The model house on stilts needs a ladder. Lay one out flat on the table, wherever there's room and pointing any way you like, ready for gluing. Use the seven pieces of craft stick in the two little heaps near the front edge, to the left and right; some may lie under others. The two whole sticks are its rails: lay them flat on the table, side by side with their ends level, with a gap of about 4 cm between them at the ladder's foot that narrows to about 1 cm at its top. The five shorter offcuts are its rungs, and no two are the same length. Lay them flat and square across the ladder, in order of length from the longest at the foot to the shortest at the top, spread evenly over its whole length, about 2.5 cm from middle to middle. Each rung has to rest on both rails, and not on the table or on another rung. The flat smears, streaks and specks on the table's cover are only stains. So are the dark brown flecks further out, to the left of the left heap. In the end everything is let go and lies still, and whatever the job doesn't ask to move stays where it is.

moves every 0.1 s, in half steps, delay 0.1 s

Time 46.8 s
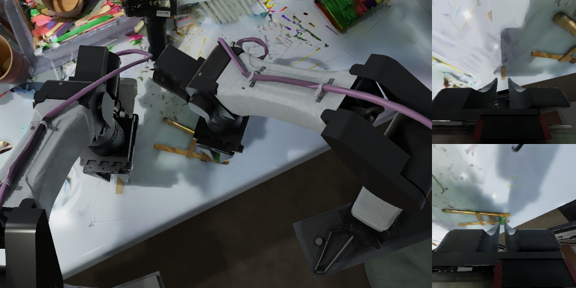C576 R492714299501600499595498468010 L448712290501600498600499492026

R502500501500500500508
R501500502500500500505
hold
hold
hold
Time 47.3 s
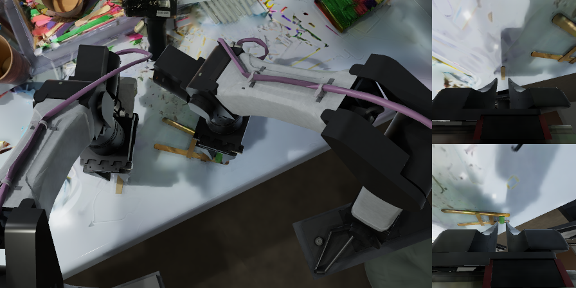C576 R492714299501600499595498468018 L448712290501600498600499492026

hold
R501484502 L500508500
R502470501 L500518500
R516452517500492500500 L499522496
R526436534503484505500 L499522487
R548432562506470510505 L499518481
R571438575507458512505 L498514477493502502500
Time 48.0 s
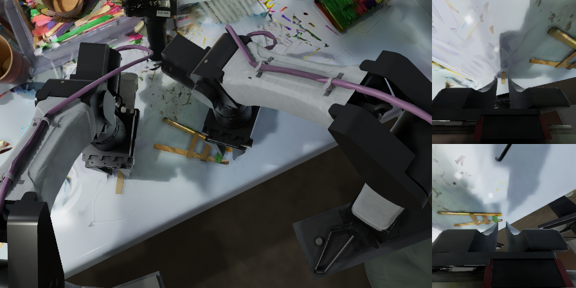C576 R498710301506600495595493470019 L448714293501600501600499492026

R590454582506450510506 L498512475493502502500
R596466581506444508500 L496512474493500502500
R599480580506440508500 L495512474493500502500
R601488580507438506500 L495514474493500502500
R587498571507442506500 L494508482
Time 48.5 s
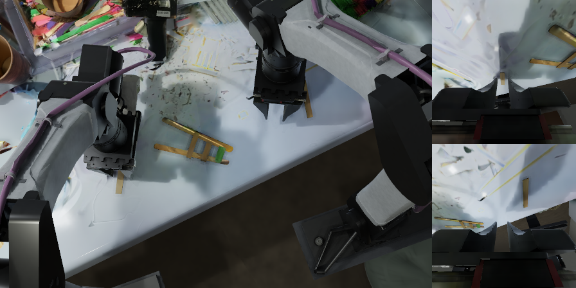C576 R520707318503600495600497492025 L448715291501600499600499492026

R568508564507446504500 L496502491
R536518543505458503500 L498502493
R516522525504472501500 L498502493
R503520511502482501500 L498502493
R502518501500490500500 L498502493
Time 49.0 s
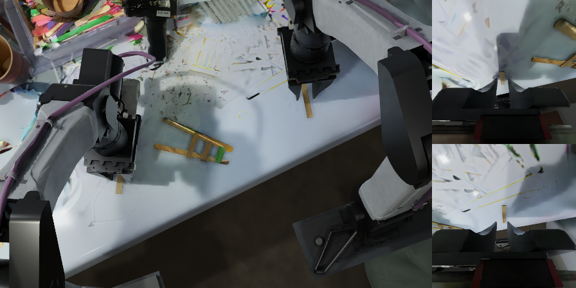C576 R528711326501600499599499512025 L448715291501600499600499492026

R502512499498494499500 L497502495
R502504499 L499502496
L499502496
L499502496
L499502496
L499502496
L499502496
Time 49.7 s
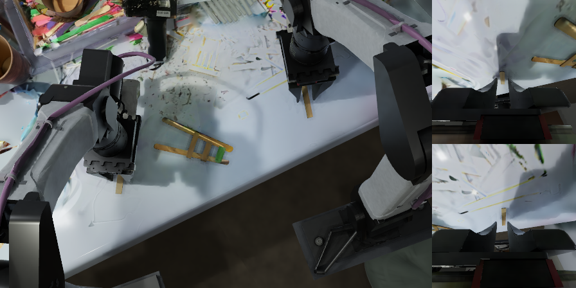C576 R529712326501600498599499515025 L448715291501600499600499492026

L499502496
L499502496498500499474
L499502496498500499474
L496502499499500502490
L496502499499500502492
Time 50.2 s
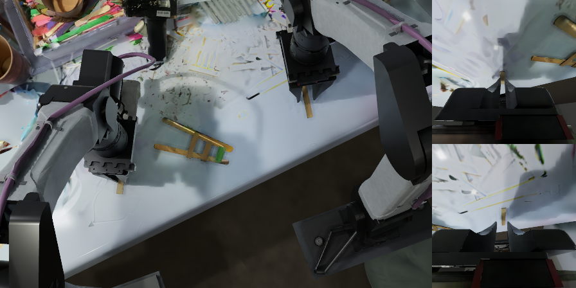C576 R529712326501600498599499515025 L449715290502600499600498492009

L496502499499500502492
L496502499499500502492
L496486499
L496472499
L513456514501506502492
L532440535506512500492
L565436573513520499492
L588440590513522497492
L600462591509524498492
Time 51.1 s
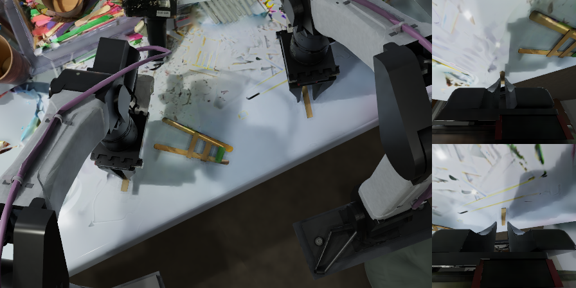C576 R529712326501600498599499515025 L457707294500600497598499480009

L602480583505522497492
L588494573505518497492
L576502564505514497492
L546510543505506497492
L526516528
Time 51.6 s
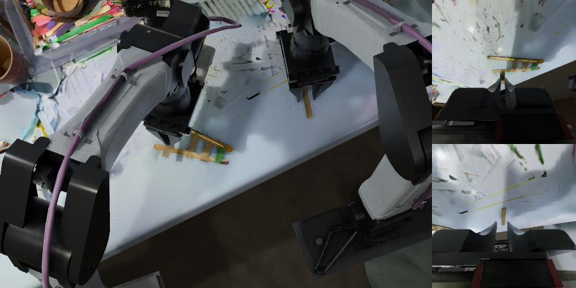C576 R529712326501600498599499515025 L472708305500600497594499466009

L513514520
L510514517
L508512508
L505508505
L505506503
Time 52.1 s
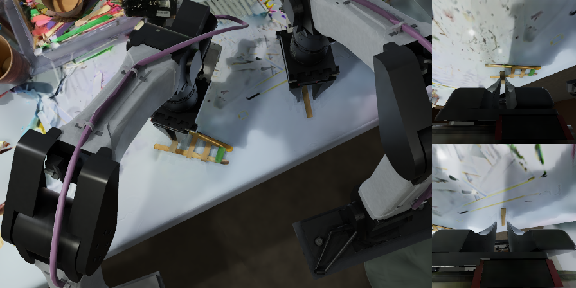C576 R529712326501600498599499515025 L473710307501600499594499466009

L505504505
L505504505
L507504506
L507502506
L506498508
L506496508
L506494508
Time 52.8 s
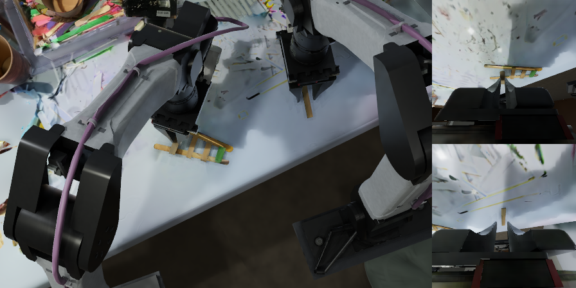C576 R529712326501600498599499515025 L473711307500600497594499467009

L504494507
L504494509
L502496507
L501498504
hold
hold
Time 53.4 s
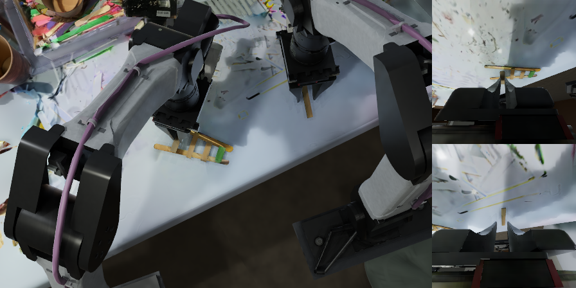C576 R529712326501600498599499515025 L474711307500600498594499467009

R502510501 L501506502
R504520501 L505512505499502502492
R504522499 L503514503
R503522495 L502514501
R503516495 L500506500
R503510495
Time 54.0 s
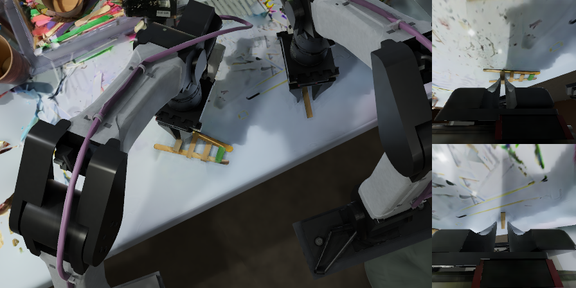C576 R529715327501600499599499515025 L475713308500600498594499466009

R501506496 L499502498
R501506496 L499502498
R501506496 L499502498
R501506496 L499502498
R501504496 L499502498
R501504498 L499502498
R501504498 L499502498
R501504498 L499502498
R501504498
hold
R501504498
R501504498
R501504498
hold
R501504498
hold
R501504498
R501504498
R501504498
R501504498
R501504498
R501504498
R501504498
R501504498500502500475 L499502498500500500514
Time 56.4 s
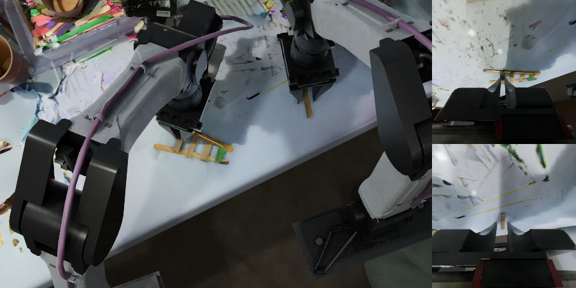C576 R529715326501600498599499515025 L475713308500600498594499466009

R501504498500502500475 L499500498500500500509
R499502498498502501490 L499500498500500500506
R499502496498500501492
R499502498498500501492
R499502498498500499492
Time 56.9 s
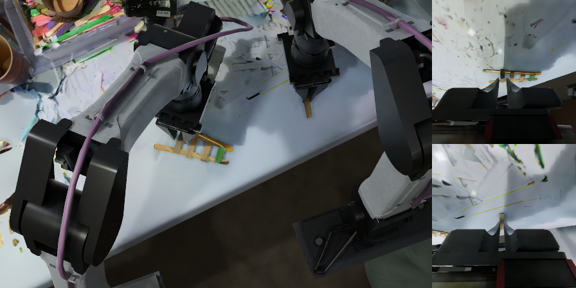C576 R530715327501600499599499515008 L475713308500600498594499466018

hold
R499486498 L499482502
R499472498 L499468502
R470454494499508502492 L484448490501482498500
R441440497505514503492 L471428486505464497500
R394436495511524505492 L446414471511438497500
R363436485511532505492 L420414452511420497500
R347444478511540505492 L402428431507410498500
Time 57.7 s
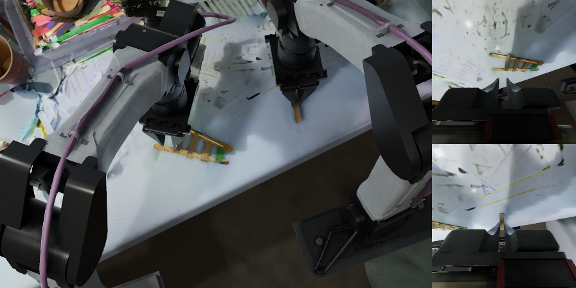C576 R519709322504600495599497511008 L466703301500600498599500489018

R344456473509548504492 L402440426504408499500
R343474467503550503492 L400452424502408499500
R344484463501552502492 L400458424502408499500
R344492463501552502492 L421470438502426499500
R344494463501552502492 L446478455502444499500
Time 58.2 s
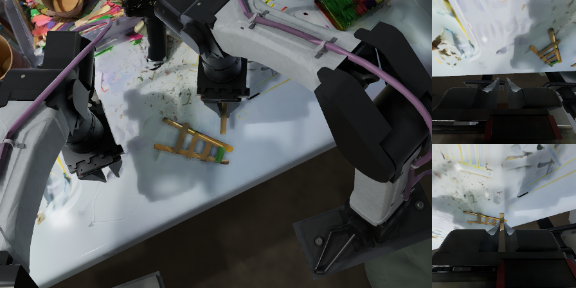C576 R488705315502600499599498490008 L444694285501600499588500547018

R366502469501548502492 L473488476502468499500
R387508472501542502492 L489492487501482498500
R430514484501532502492 L498492493501492498500
R460516494501520502492 L500492494
R480514499501512502492 L500492494
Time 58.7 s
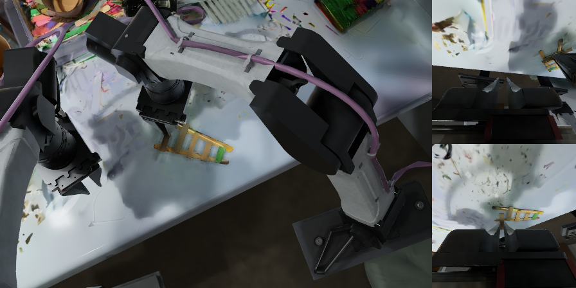C576 R470709310503600498596497472008 L441694283501600499582500557018

R485512500501508502492 L498492493
R493508496 L499494496
R496506493 L501496498
R496504493
R496502493
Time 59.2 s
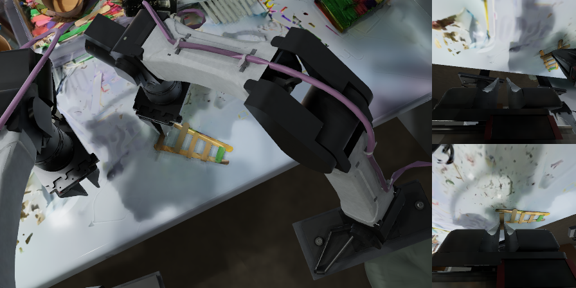C576 R468711311501600499595498468008 L441693282501600500581499559018

R496502493
R496502493
R496502493
R497502495
R499500498
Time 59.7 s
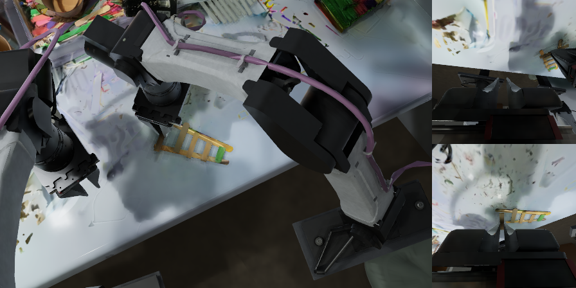C576 R468711310502600499594498467008 L441693282501600500581499559018

R499500498
hold
R506502500
R513504499
R511506499
R505502503
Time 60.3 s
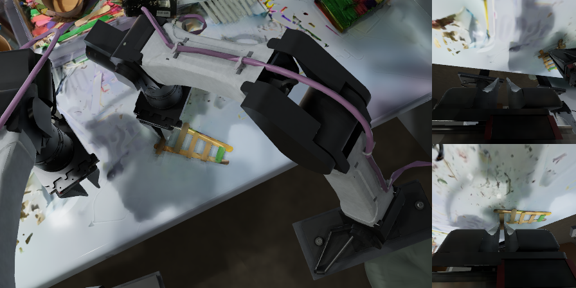C576 R469713309503600498594496467008 L441693282501600500581499559018

R500500506
R503502505
R503500505
R503496505
R501494504
